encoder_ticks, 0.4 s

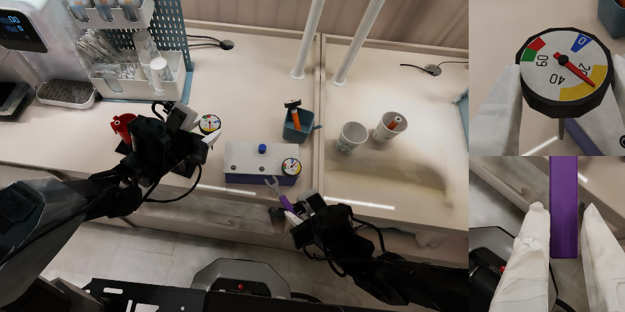R joints 47 98 -26 -29 -10 5, 264 -95 107, 58 41 -70, 57 -82 0, 16. L joints -25 100 -44 -39 -6 3, 405 125 233, 80 -48 -37, -52 -85 -1, 50. Camera 69 30 762, 45 4 -89, 10 -100 0
2581,3168,1752,1713,1931,2104,16,1763,3191,1551,1599,1985,2085,50

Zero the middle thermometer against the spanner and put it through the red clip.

2581,3168,1752,1713,1931,2104,0,1856,3160,1562,1614,1952,2096,9
